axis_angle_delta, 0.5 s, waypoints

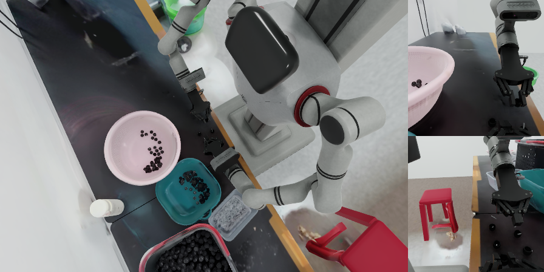R 170 -66 35, -2 87 -50, 100 2 0, 15. L 212 11 49, 5 -88 -47, -100 -5 0, 0. Camera 346 219 1046, -13 -22 -97, -86 50 0

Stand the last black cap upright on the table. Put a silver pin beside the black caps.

right position: 0.1 -0.1 -0.7; rotation: 0.58 0.49 -0.65 0.2; gripper: 0.9
left position: 0.2 -0.9 0.2; rotation: -0.90 -0.16 -0.41 0.2; gripper: 0.0
